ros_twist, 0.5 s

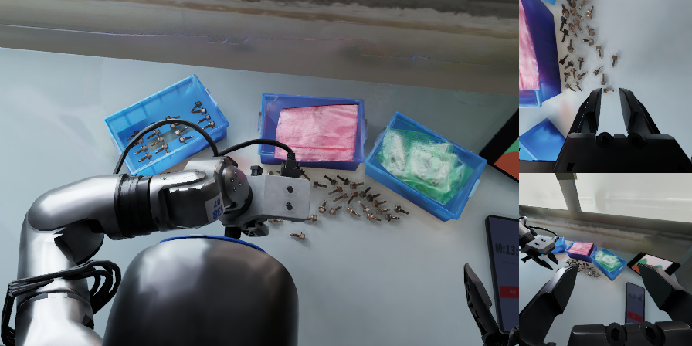R 163 -277 204, 90 35 -26, 35 -93 -4, 82. L 225 -15 47, -1 -35 -93, -100 -1 1, 24. Camera 29 -26 880, 30 3 -95, 8 -100 0

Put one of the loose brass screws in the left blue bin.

right_twist: {linear: {x: 0.000, y: 0.000, z: 0.000}, angular: {x: 0.00, y: 0.00, z: 0.00}}
right_gripper: {position: 0.082}
left_twist: {linear: {x: 0.020, y: -0.015, z: -0.021}, angular: {x: 0.00, y: 0.00, z: 0.00}}
left_gripper: {position: 0.023}
